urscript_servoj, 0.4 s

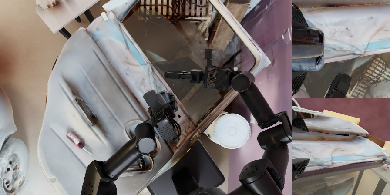R joints -5 -42 1 -84 -97 52 15, 498 -241 159, 61 73 -30, 3 -40 -91, 50. L joints -59 11 -75 -101 127 13 86, 405 -143 200, 33 -23 -91, -10 -97 21, 80. Camera 411 -59 1321, 4 -3 -100, -55 -84 0
servoj([-0.0911, -0.7358, 0.0130, -1.4643, -1.7004, 0.8990, 0.2582]) # right
rq_move(131) # right
servoj([-1.0371, 0.1995, -1.3088, -1.7702, 2.2093, 0.2297, 1.4974]) # left
rq_move(57) # left

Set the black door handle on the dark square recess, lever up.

rq_move(132) # right
servoj([-0.9848, 0.1011, -1.4681, -1.6777, 2.1043, -0.0461, 1.4669]) # left
rq_move(103) # left
